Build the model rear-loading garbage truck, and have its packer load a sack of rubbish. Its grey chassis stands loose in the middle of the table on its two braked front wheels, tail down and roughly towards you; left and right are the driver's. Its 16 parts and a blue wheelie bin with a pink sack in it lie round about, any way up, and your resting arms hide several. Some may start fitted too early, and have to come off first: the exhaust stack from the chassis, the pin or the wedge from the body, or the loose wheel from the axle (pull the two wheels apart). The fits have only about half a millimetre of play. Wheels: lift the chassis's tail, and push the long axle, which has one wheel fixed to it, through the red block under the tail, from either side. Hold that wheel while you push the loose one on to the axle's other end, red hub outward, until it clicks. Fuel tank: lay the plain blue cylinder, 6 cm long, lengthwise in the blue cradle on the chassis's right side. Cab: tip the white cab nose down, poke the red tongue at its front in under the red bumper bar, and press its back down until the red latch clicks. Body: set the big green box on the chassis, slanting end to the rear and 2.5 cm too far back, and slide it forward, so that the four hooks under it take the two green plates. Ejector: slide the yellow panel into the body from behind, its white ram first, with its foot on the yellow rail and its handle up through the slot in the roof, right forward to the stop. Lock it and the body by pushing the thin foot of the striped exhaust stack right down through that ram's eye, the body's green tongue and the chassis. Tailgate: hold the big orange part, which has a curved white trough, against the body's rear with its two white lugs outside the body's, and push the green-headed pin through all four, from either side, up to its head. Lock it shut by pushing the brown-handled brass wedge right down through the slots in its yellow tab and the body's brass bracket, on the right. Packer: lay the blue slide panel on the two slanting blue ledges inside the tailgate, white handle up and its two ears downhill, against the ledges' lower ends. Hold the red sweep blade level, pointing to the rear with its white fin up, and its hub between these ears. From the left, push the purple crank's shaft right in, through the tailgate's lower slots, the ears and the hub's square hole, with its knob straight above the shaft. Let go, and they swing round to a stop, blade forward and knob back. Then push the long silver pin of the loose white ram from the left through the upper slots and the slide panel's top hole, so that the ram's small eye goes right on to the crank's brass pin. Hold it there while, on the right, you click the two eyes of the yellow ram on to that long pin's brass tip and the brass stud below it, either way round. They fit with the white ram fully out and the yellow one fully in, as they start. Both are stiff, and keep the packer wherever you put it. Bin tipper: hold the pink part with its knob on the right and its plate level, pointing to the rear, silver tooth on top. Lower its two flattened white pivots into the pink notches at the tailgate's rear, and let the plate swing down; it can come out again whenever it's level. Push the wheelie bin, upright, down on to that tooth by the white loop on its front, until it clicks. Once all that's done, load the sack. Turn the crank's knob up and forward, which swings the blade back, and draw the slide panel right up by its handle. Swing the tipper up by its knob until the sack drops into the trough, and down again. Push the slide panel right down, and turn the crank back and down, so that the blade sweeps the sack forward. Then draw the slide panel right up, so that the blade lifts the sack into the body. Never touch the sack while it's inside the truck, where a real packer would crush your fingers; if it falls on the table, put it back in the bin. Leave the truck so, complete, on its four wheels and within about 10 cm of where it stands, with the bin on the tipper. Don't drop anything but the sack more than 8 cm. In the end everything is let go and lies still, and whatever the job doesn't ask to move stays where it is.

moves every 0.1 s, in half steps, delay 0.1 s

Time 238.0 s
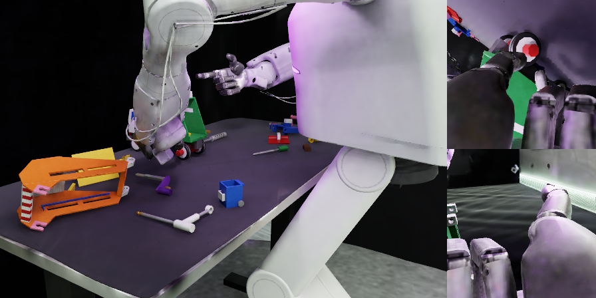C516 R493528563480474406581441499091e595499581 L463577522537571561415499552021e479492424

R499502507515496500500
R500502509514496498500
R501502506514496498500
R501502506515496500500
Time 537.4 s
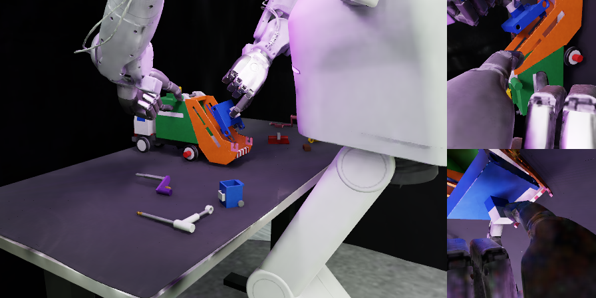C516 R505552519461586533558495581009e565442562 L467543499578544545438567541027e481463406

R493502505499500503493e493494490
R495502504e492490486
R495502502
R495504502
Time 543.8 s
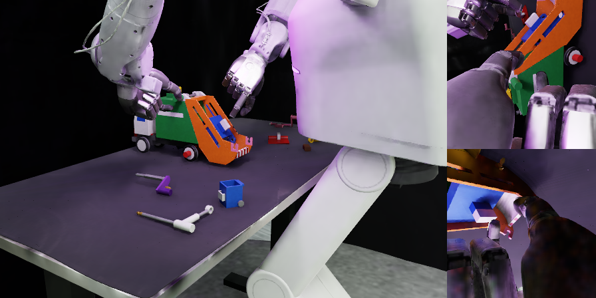C516 R508555530472593522566502575029e569442566 L467543499578544545438567541027e481463406

R516508521500512500500
R512506517500510500500
R512506517500510500500
R513508520500510500500
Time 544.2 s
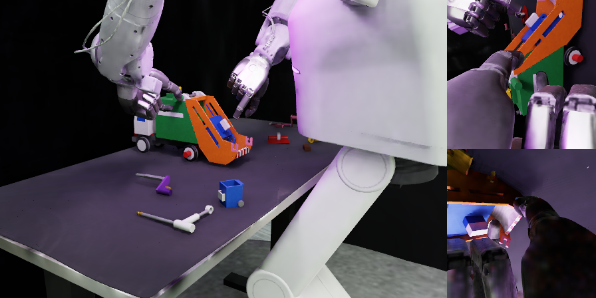C516 R510557534474593525572502570029e571442568 L467543499578544545438567541027e481463406

R517510523500512500500
R517510523502512499500
R516508521501512497500
R516508521499512498500
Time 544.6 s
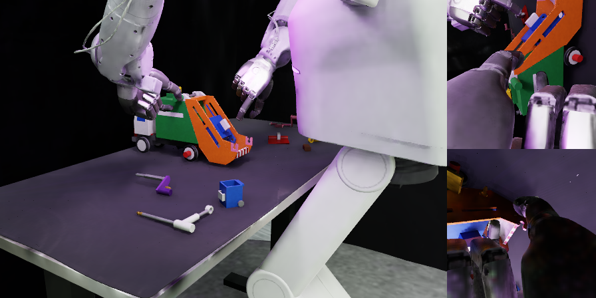C516 R514559539477593527577501563029e573443570 L467543499578544545438567541027e481463406

R512506517500510500500
R512506517500510500500
R515508520500512500500
R516510521500512500500
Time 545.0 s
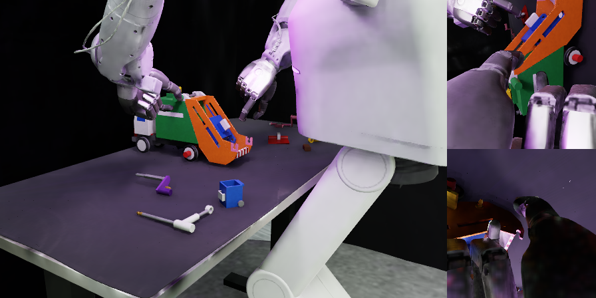C516 R516560543479593529582501557029e575443571 L467543499578544545438567541027e481463406

R516510521500512500500
R516508521500512500500
R516508521500512500500
R514506516500510500500e520510515
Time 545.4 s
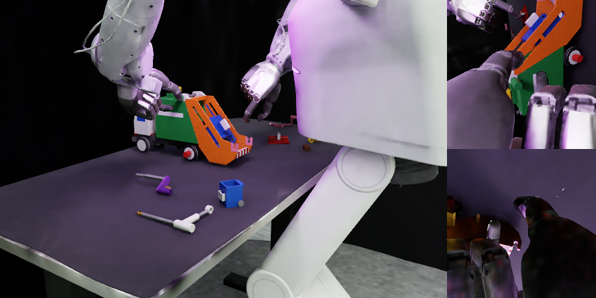C516 R520562547481593531587501550029e578444574 L467543499578544545438567541027e481463406

R514508516500510500500e521512517
R515508520500510500500
R517508523500512500500
R516508521500512500500
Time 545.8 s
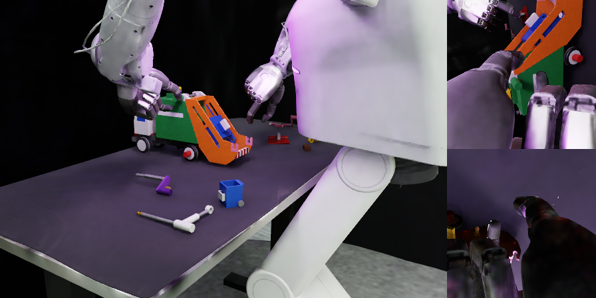C516 R523563551484593532590501543029e582446576 L467543499578544545438567541027e481463406

R516510521499512498500
R516510521499512498500e525516517
R512506517500510500500e528516518
R514506516500510500500
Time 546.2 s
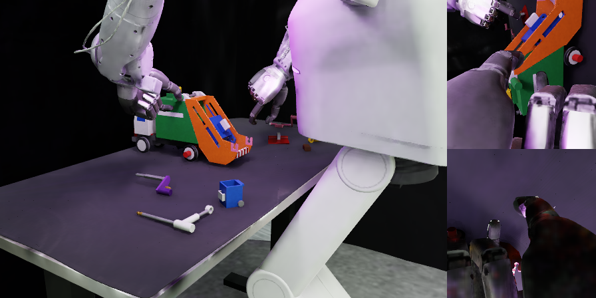C516 R526565555487593533594501535029e585448579 L467543499578544545438567541027e481463406

R515508520500510500500
R516510521500512500500
R516508521500512500500
R519508522500512500500e533518516
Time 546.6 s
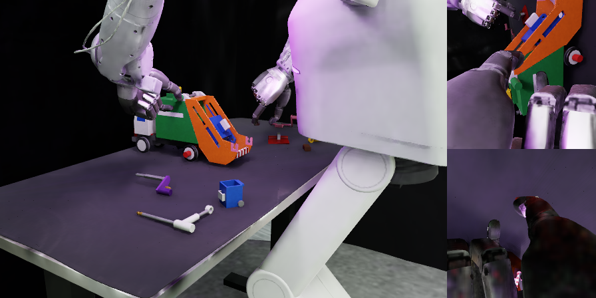C516 R529567560489593534596501528029e589450581 L467543499578544545438567541027e481463406

R517508523500512500500e537522519
R514508516499510498500
R511508515500510500500
R515508520500510500500
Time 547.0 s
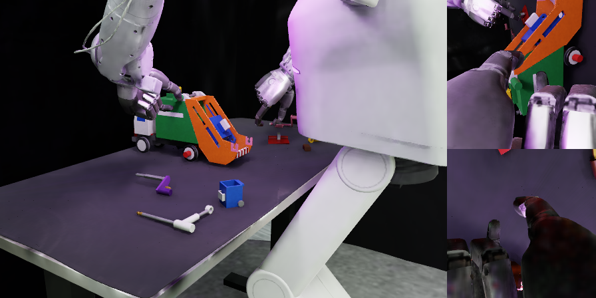C516 R532568564492593535598501520029e595453583 L467543499578544545438567541027e481463406

R519508522502512499500e532518512
R516508521500512500500e536522512
R515510520500512500500
R513508519500510500500
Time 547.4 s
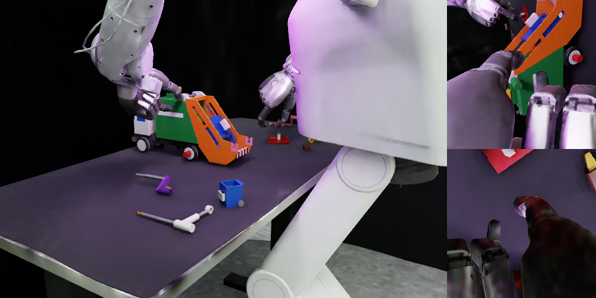C516 R535570568495593536599500512029e600456585 L467543499578544545438567541027e481463406

R514506516499510498500
R509504509e525516507
R507504510500504500500e529520507
R510506513500506500500
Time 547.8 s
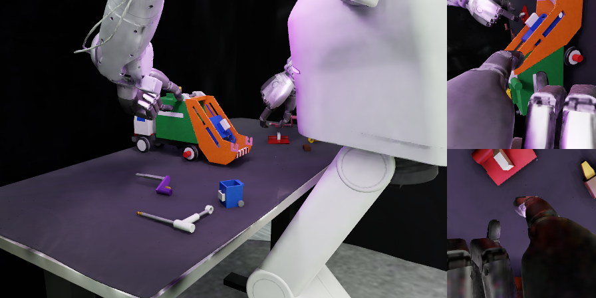C516 R537571571498593536600500507029e603458586 L467543499578544545438567541027e481463406

R509504511500508500500
R509504511500508500500
R509504509
R507504510500504500500e524518505
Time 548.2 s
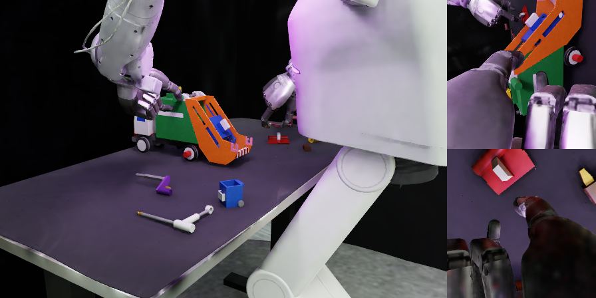C516 R539572573499593536600500503029e606460586 L467543499578544545438567541027e481463406

R506504508500506500500e528520505
R508506508
R505504507500504500500
R505502507
